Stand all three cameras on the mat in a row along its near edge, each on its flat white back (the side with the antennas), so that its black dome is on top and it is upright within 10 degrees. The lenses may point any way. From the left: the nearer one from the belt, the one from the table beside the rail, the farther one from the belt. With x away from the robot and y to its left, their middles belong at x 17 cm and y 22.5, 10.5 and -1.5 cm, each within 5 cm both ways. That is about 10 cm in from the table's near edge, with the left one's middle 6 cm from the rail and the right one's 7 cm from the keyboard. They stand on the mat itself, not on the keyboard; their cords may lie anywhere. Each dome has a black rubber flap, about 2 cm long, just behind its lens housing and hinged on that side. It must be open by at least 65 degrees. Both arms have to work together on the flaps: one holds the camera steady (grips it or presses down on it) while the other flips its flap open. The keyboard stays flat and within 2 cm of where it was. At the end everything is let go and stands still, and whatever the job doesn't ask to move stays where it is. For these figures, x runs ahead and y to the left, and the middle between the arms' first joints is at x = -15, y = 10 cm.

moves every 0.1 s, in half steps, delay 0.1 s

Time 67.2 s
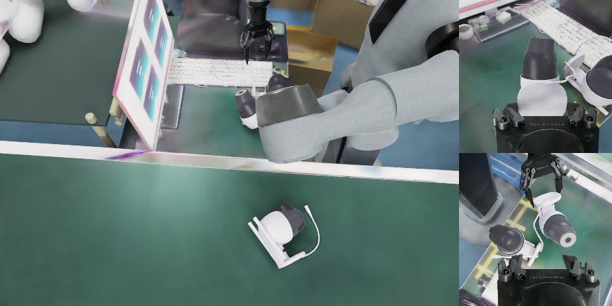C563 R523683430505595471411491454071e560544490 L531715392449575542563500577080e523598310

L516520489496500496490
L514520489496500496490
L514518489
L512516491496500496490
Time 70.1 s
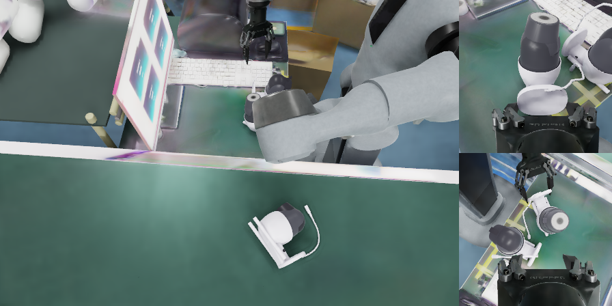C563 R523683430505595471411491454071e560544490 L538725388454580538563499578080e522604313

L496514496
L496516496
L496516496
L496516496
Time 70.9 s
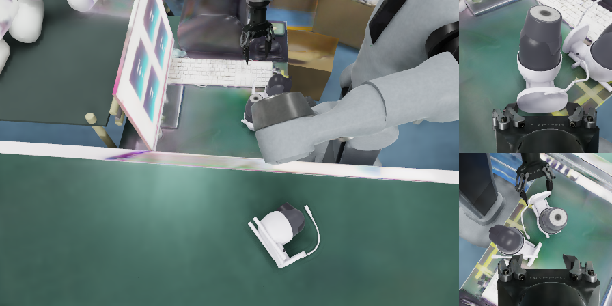C563 R523683430505595471411491454071e560544490 L538728388454580538563499578080e522607314

L496514496
L496516496
L496514496
L498514494
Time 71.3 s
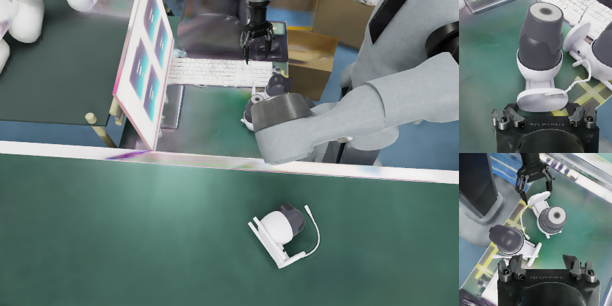C563 R523683430505595471411491454071e560544490 L538730388454580538563499578080e522608314

L498514494
L498516494
L498514496
L498512496
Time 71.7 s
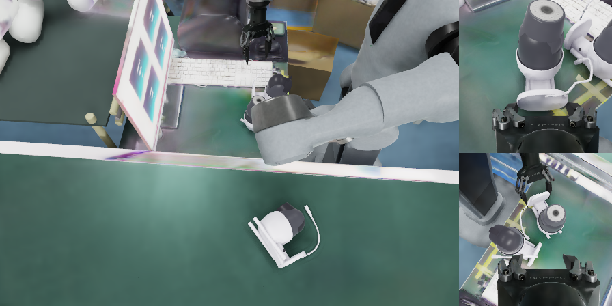C563 R523683430505595471411491454071e560544490 L538732388454580538563499578080e522609315

L498514496
L498516496
L498514496
L500500500500500500490
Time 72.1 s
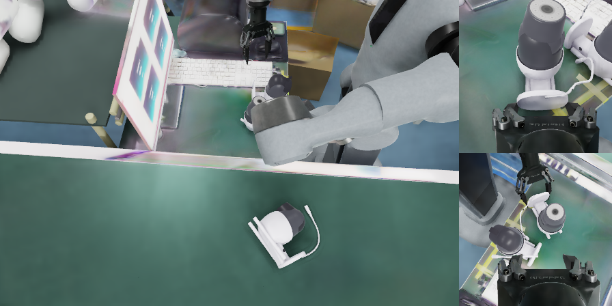C563 R523683430505595471411491454071e560544490 L538732388453580539562499578080e522610315

L500500500
hold
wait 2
R503506472506498504500
R508514444512496509500
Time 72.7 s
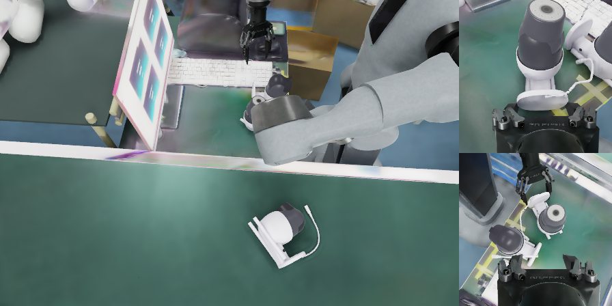C563 R522683430504596471411490455071e560544489 L538732388453580539562499578080e522610315

R519520425514492509500
R518514451508492504500
R516514451508494504500e469516473
R511518440512496507500e459524466
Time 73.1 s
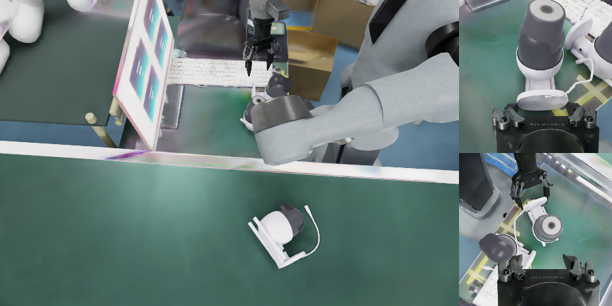C563 R523686419499598479413489451071e554543479 L538732388453580539562499578080e522610315

R521522421512492507500
R516514447508494504500
R512532464506496502500e461542482
R503554468506498502500e448564488
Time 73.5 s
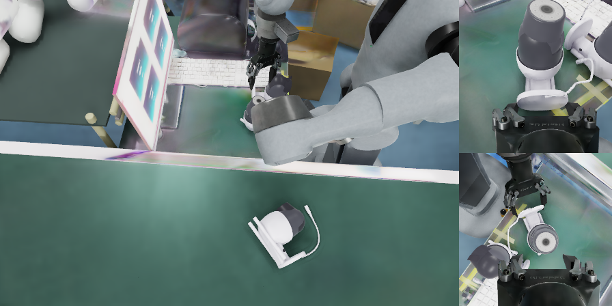C563 R525690408495599487415489448071e546547470 L538732388453580539562499578080e522610315

R508566458504498500500
R491550466
R479536473
R467512477e482534501
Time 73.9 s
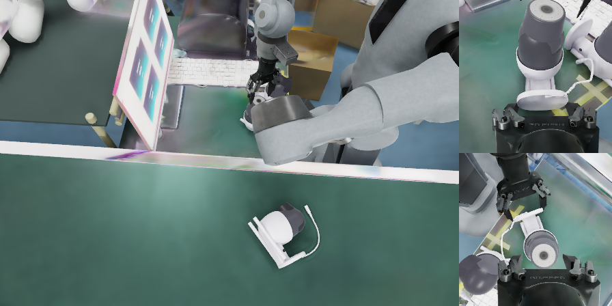C563 R524700402495599489416490447071e538557466 L538732388453580539562499578080e522610315

R469496479e488528509
R465490474
R459490474
R459498474
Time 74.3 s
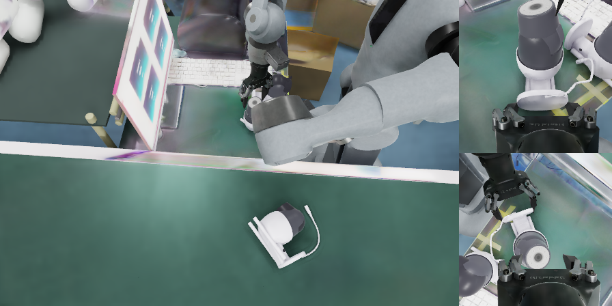C563 R519700398495599490416491447071e536562465 L538732388453580539562499578080e522610315

R463506476e486530497
R471506479e486534503
R477502481
R502492500
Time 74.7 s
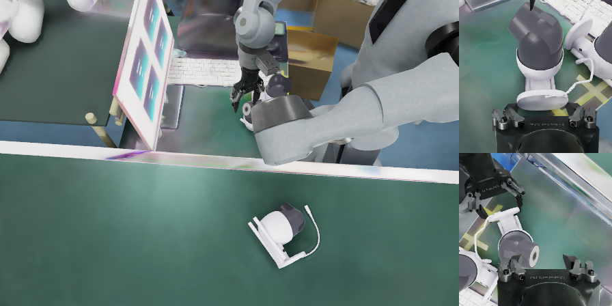C563 R512700394495599490416490447071e534565465 L538732388453580539562499578080e522610315

R523488515
R535486522e511494534
R525490513e507500528
R520500509
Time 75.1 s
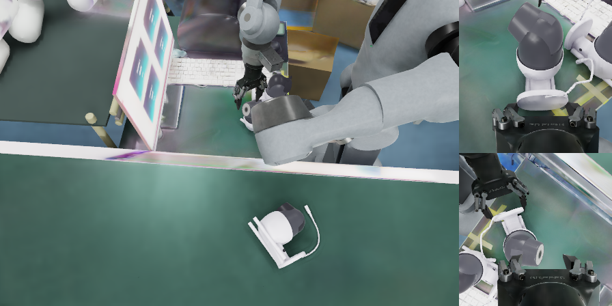C563 R515698396494599489416489447071e535565468 L538732388453580539562499578080e522610315

R518508509
R518510511
R516508511
R514508509
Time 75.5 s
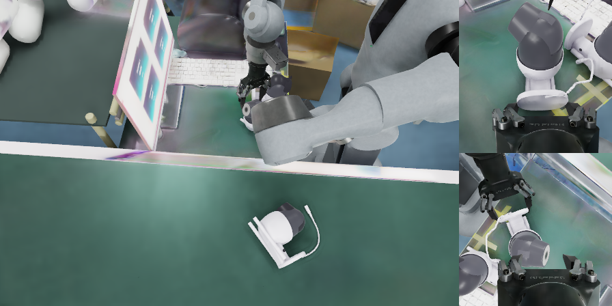C563 R518699398494599489416489447071e535565470 L538732388453580539562499578080e522610315

R514508509
R514508509
R512508509
R508504504
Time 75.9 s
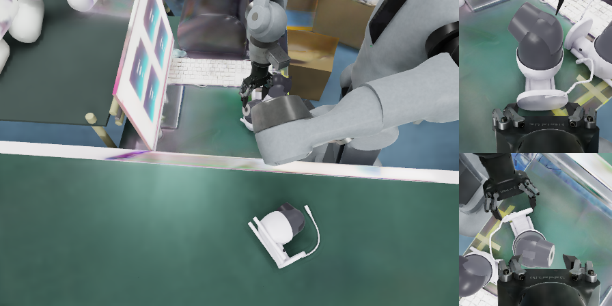C563 R520700399494599489416489447071e535566471 L538732388453580539562499578080e522610315

R506502502
hold
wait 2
R502506502500512500500
R502510504502524498500
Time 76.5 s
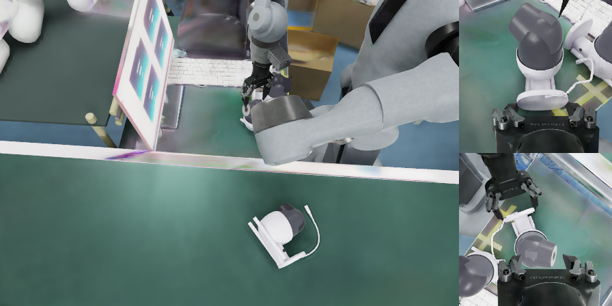C563 R521701400494599490415489448071e535566472 L538732388453580539562499578080e522610315

R506510502500522498500
R500508498500512500500
R502508500500508498500e499486478
R502508498e499478470
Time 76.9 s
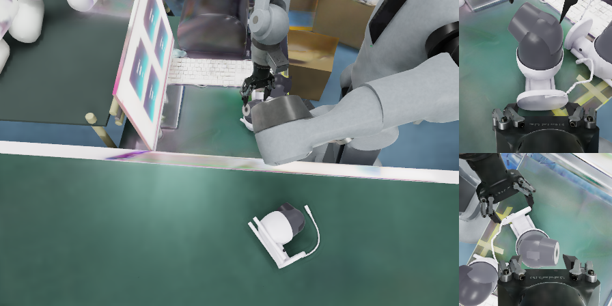C563 R522703400494599491409491460071e534569473 L538732388453580539562499578080e522610315

R492506504
R494506502
R496506498
R498508498e499490482
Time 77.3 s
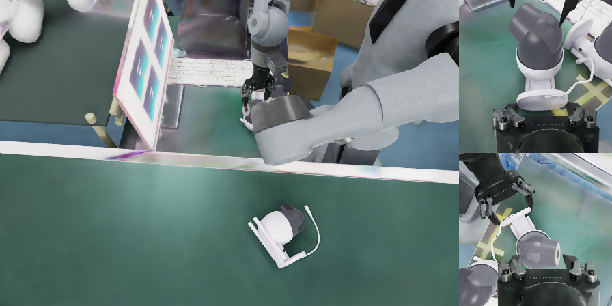C563 R521704400494599491408491461071e534567469 L538732388453580539562499578080e522610315

R498508498e499488480
R494506502
R494506500
R496506500
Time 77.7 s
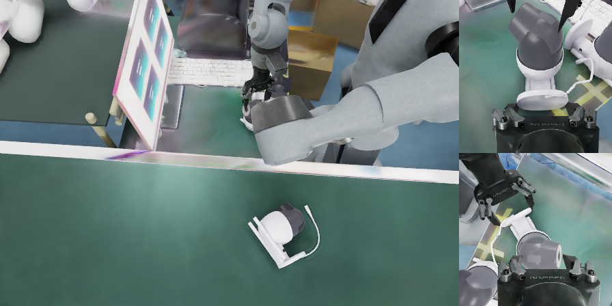C563 R522705400494599491409491461071e534566467 L538732388453580539562499578080e522610315

R500500500
R500500500
hold
hold
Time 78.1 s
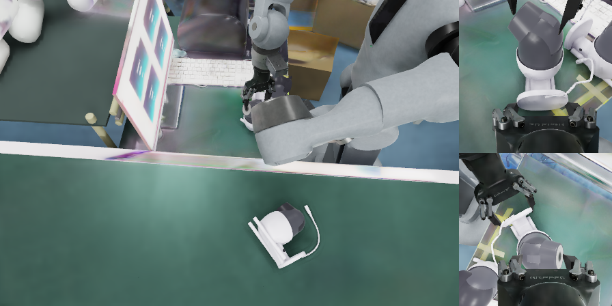C563 R522706400494599491409491461071e534566467 L538732388453580539562499578080e522610315

R490496498
R482492495
R478490493
R476492493
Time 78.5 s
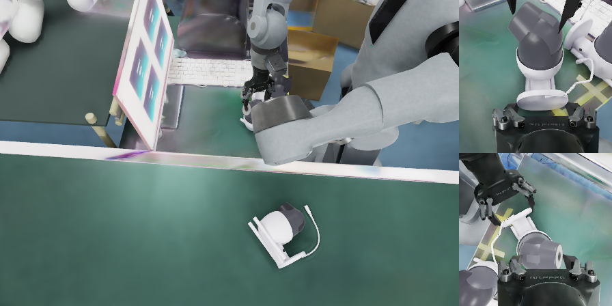C563 R522705400495600491408492461071e534566466 L538732388453580539562499578080e522610315

R474494491
R470492491
R466490489
R465490486
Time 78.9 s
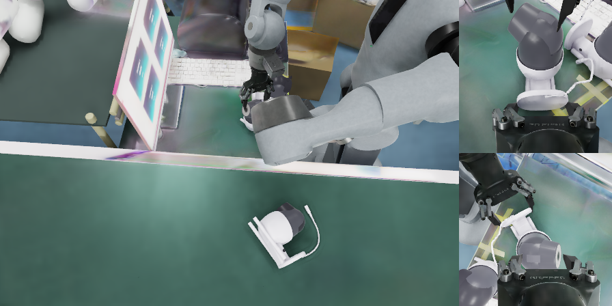C563 R521705399497600492408494460072e534566465 L538732388453580538562499578080e522610315

R464490488500500506500
R462488488498500506500
R459486486498502508500
R460486488498502508500
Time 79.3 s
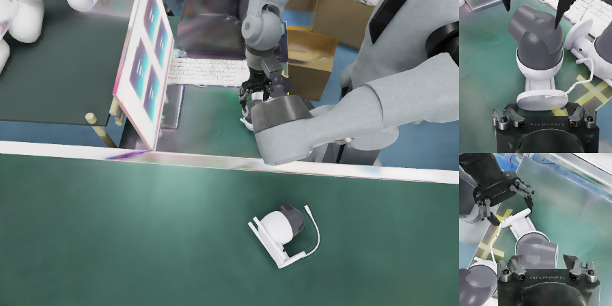C563 R520704399498600492408495460073e534565464 L538732388453580539562499578080e522610315

R464486492498500508500
R472488495500500506500
R482494499
R490498502
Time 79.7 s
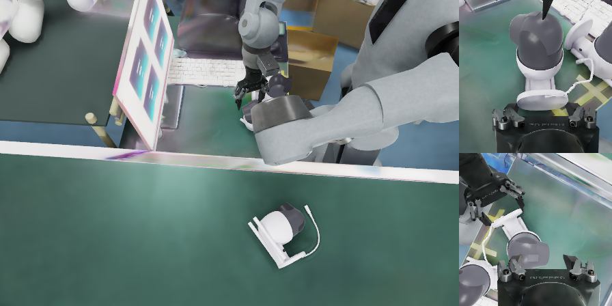C563 R516702397495600491408492461072e534564464 L538732388453580538562499578080e522610315

R494500502
R496500500
R500500500
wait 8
R498500502
R496500500
R494500500
R490500498
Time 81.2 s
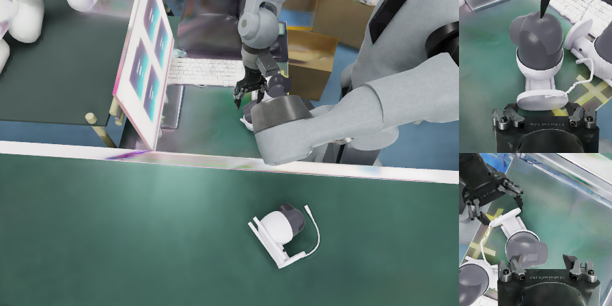C563 R516702397495600492408492461071e534564464 L538732388453580538562499578080e522610315

R488500497
R488500495
R488502495
R494504496
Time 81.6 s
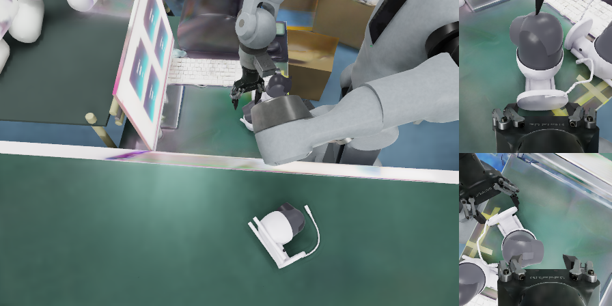C563 R513702397494600492408492461071e534564463 L538732388453580538562499578080e522610315

R490504494
R488498493
R486494493e500506510
R484492491e500504510
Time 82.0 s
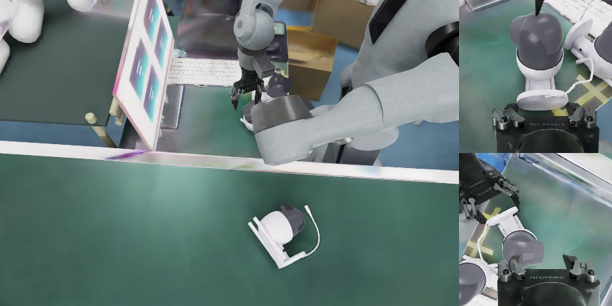C563 R513702397496600493408493460071e533565462 L538732388453580538562499578080e522610315

R480490491
R476490489
R473490487
R469492487496500506500
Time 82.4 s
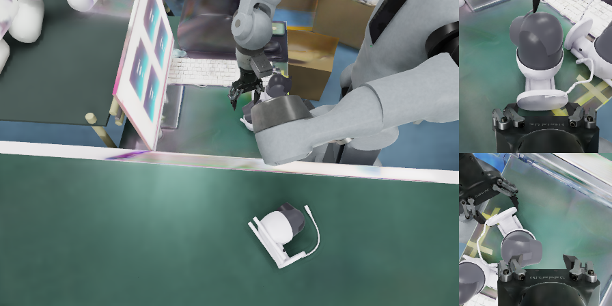C563 R512701396496600493408493461072e533565463 L538732388453580538562499578080e522610315

R477500487
R484510489
R484514489
R492484500
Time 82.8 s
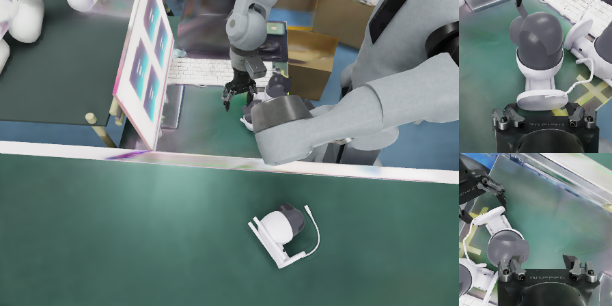C563 R506701394493599491408490461071e533566462 L538732388453580538562499578080e522610315

R500456510e513482525
R499442534e524470549
R502444552
R504466536
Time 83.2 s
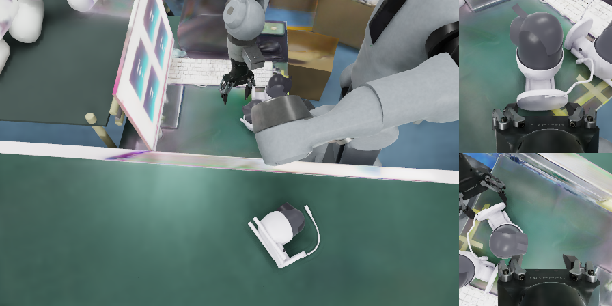C563 R505694398493599491409490461071e535563466 L538732388453580538562499578080e522610315

R503490512
R508506498
R506506498
R500500500500500500500
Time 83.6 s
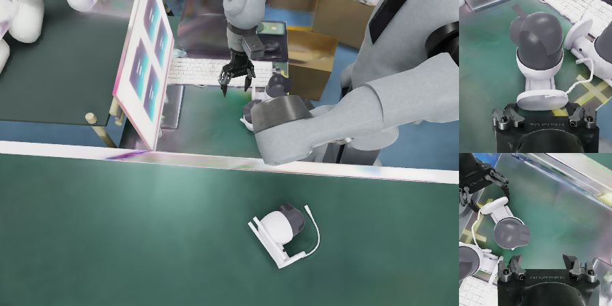C563 R505691402493599491408490461071e538560470 L538732388453580538562499578080e522610315

R500500500
hold
hold
hold
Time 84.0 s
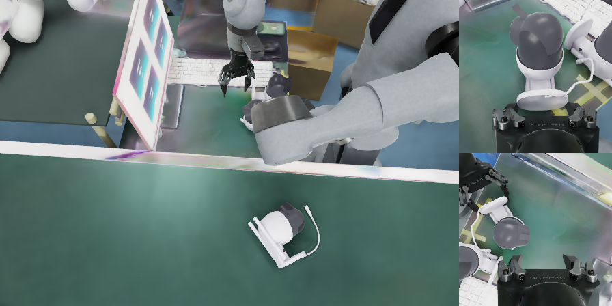C563 R504691402492599491408490461071e538560470 L538732388453580538562499578080e522610315

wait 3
R506490502498506500500 L500500500500500500523
R510482504496514500500 L500500500500500500523
R510474504494516500500 L500500500500500500519
R510474502494516500500 L500500500500500500506
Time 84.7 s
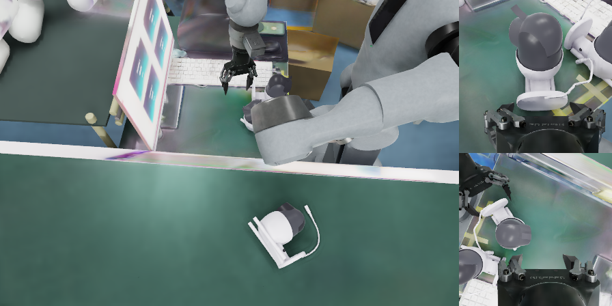C563 R506689402492599490406490467071e539559472 L538732388453580538563499578099e522610315

R506480502496512500500e514474499 L502490496
R504488500498506500500e513470485 L506478492502500500500
R498494504502504502500 L508472490504500502500
R502496502500504502500 L509472488
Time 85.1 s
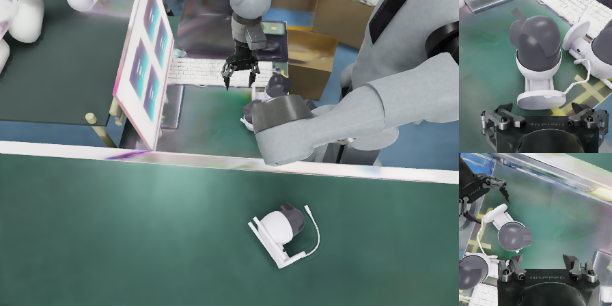C563 R507686403492599488404489474071e541556474 L539729388454579540563498578102e523608314

R504494500498504500500 L509474488502502500500
R504492502498504500500e510478488 L506472490
R500492500498506500500e511474482 L509472488504500500500e509486466
R498494504 L508476492e511492466
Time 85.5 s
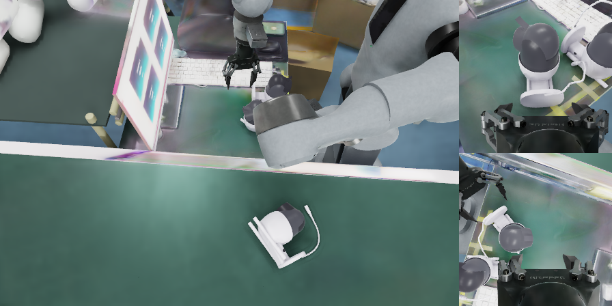C563 R508685403491599488403489478071e542554473 L541724386454578542564497577102e523604310

R500496504500504500500 L505478488506502502500
R504494502498506500500 L500472492512506505500
R504492502498508502500e510482494 L501472484514504503500e529480435
R504490500498508502500e512478491 L499472484512504503500e535484425
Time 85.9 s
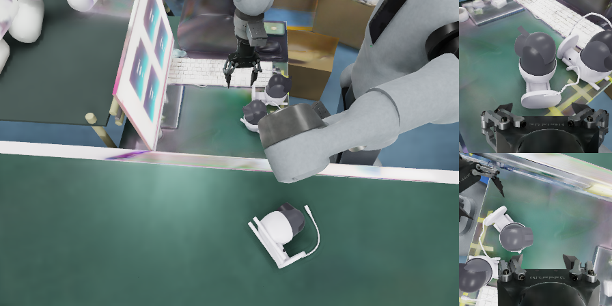C563 R508684403491599487402489481071e544552472 L542719384454575548566493575102e526602303

R504492504500506500500 L499474484512504503500
R502496502 L498484492508502502500
R500496502500504500500 L499484488508500502500
R502496502498506500500e508484492 L499476488510502504500e543496438
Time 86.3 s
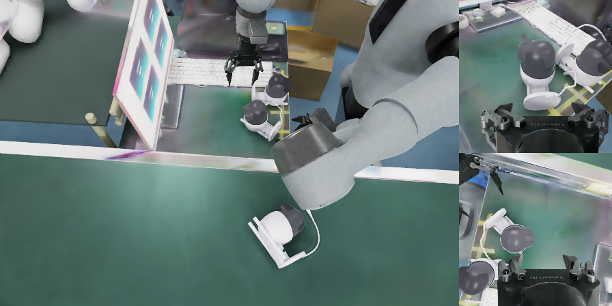C563 R509683403490599487402489485071e545549472 L542715382454570555568488572102e532599291

R502494502498506502500e510482490 L499476482512500505500e555496422
R502496506500506502500 L499476482512500505500
R504496502498506500500 L499474484512500505500
R502496502 L499478486510500504500e554492442
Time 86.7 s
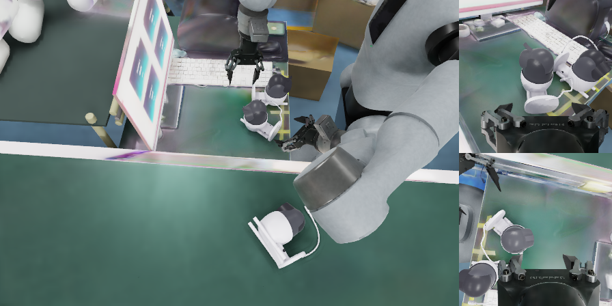C563 R510682404490598486401488489071e547547471 L542710379453564561570485570102e541597280

R502496502498504500500e508486492 L499480482510498504500e567500435
R502496502498506500500e509484488 L497482478510496504500
R502496504500506502500 L497482474510494504500
R502498502500506502500 L495482474510494506500e574500445
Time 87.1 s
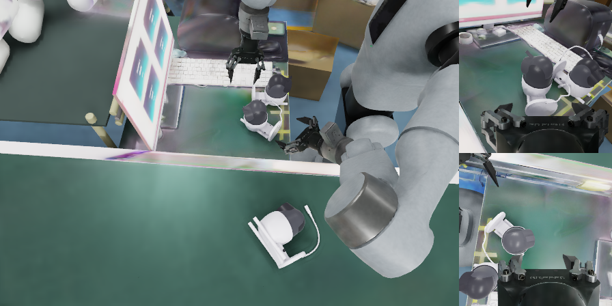C563 R510682404489598485401488493071e548545471 L543705376451557565570481569102e552596269

R504498502500506500500 L497484474508494506500e589502440
R502496502498506500500 L495486472508494504500
R502496500 L497490480506496502500
R502496500498504500500e508488490 L495490476506494504500e574502465
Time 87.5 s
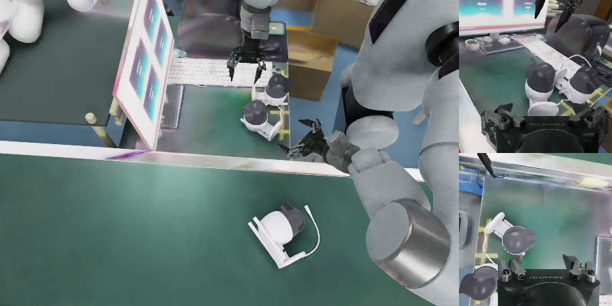C563 R511682405488598485401488497071e548545471 L544702372447552567568478570102e566596260

R502496500498506500500e509486488 L499488474506492504500e598508458
R500496504 L497492466506488502500
R504498502500504500500 L497488470506488502500
R504498502498506500500 L499490470506488502500e565500483
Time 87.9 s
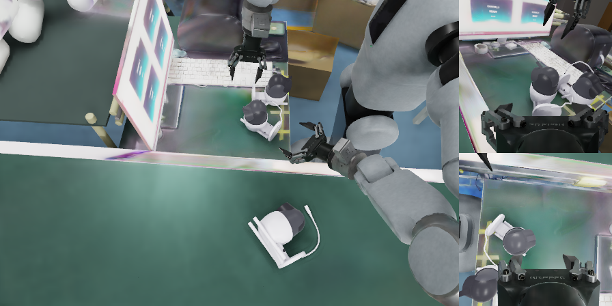C563 R511681405488598485401488500071e549543470 L544699367442547566564476573102e580596254

R502498502498506500500 L501490472506490502500e542496490
R502498502498506500500 L501492470506488502500
R502498502498508500500e506490494 L501494468504488504500
R504498502498508500500e508488492 L503496468502488502500
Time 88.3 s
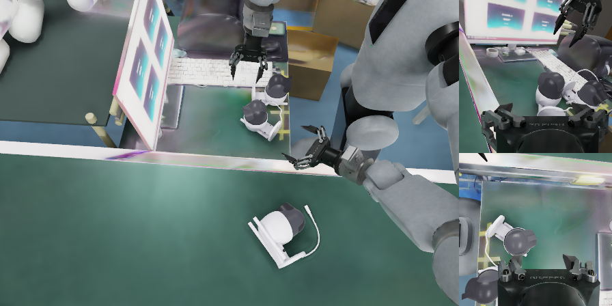C563 R512681405488598484401488504071e550543471 L545696361436543564558473577102e586595252

R502498504500506502500 L503496468502486502500
R504498502498506502500 L503492470504488502500e510496498
R504498502 L503494474504488500500
R504498502498504500500 L501496472502488502500
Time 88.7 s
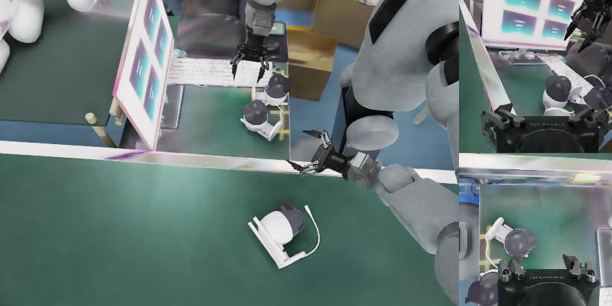C563 R513681405486598483401488509071e551542471 L546695356430541559552472581102e587595252

R502498502498506500500 L503496470502486502500
R502498502498508500500e506492494 L503496468502486500500
R502498502500508500500e506490492 L501496468504486500500
R502498504500506500500 L501492472500486500500
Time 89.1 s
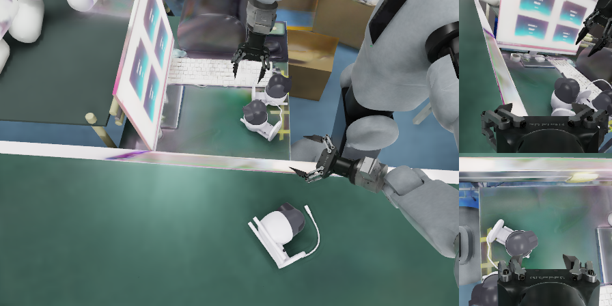C563 R513681406486597482402488513071e552541472 L547695350425541552544472585102e593594251

L503494480506490502500
R502498500 L503494488508494504500e548496496
R502498502498504500500 L501494480508492504500e570498495
R502498502498506500500 L503496466506486504500e602504498
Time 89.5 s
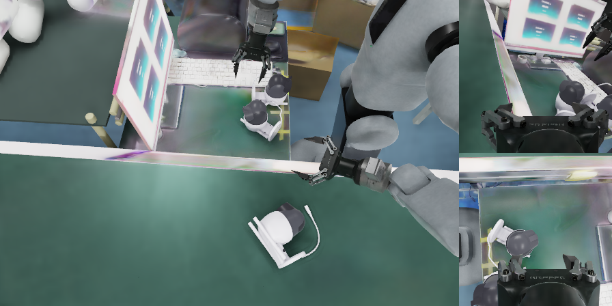C563 R514681406486597483402488515071e552541471 L547693347423541549540472587102e600593251

R502498502498508502500e506492496 L506496460506480504500e628508501
R504500502498508502500e506492494 L508496460508476504500e634514506
R506500504500506500500 L507496466510474504500e630518509
R504500502 L507496480508480502500e604518512
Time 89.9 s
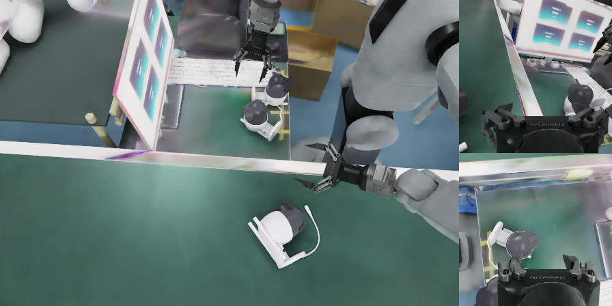C563 R515681406484597482403488521071e553540472 L548692340418538542533471590102e613591251

R500498502500504500500 L505498480504486500500
R502498502498506500500 L501496472500488502500
R504498502498506500500 L503496468500486502500e577496521
R504500502498508500500 L503496468500484502500e595496530
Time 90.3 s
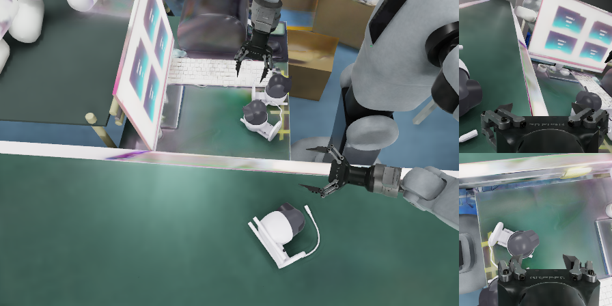C563 R515681407484597482404489524071e553540472 L549691336413537534523469592102e628593253

R502500502498508500500 L504498464500482500500
L503498480500490500500
R502498502498504500500 L503496480500490502500e567498531
R504498502498506502500 L505496472500486502500e588498544
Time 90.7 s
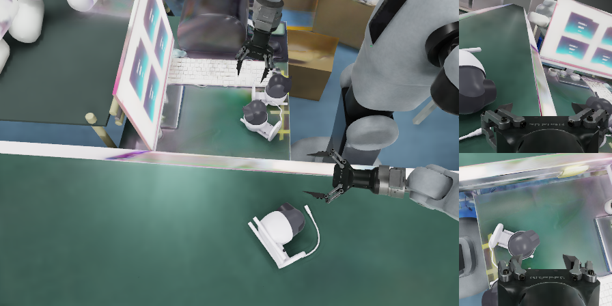C563 R516681407483597482405489528071e554540473 L550691331411536526515469594102e641592258

R504500502498508502500e506494498 L504498464500484502500
R506500502498506500500 L503498468500484500500
R504500504498506500500 L503498466500484500500e568498547
L503496478502490502500e574500553
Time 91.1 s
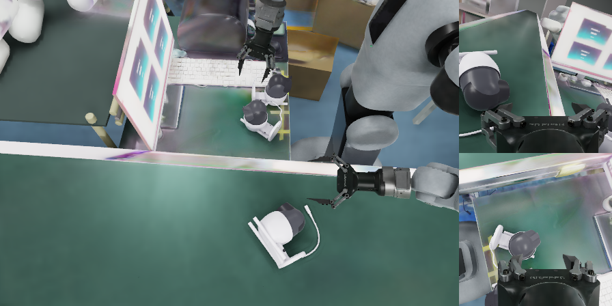C563 R517681407482596481406489532071e554540473 L552691325408536517505469595102e653592264

R502498502500504500500 L499494476500490502500
R502498502498506500500 L501498470500486500500
R502498502498506500500 L503496466500484500500e560502555
R504498502498508500500 L503494468500484502500e571504569
